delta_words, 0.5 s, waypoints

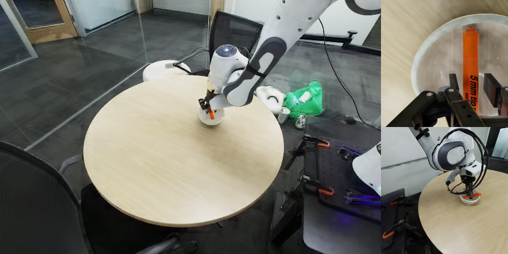R 96 614 727, -6 97 25, -97 1 -26, 37. Camera 669, 0 71 71, 100 1 0

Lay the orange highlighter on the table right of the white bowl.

R near 1 tipaway 0 close 37
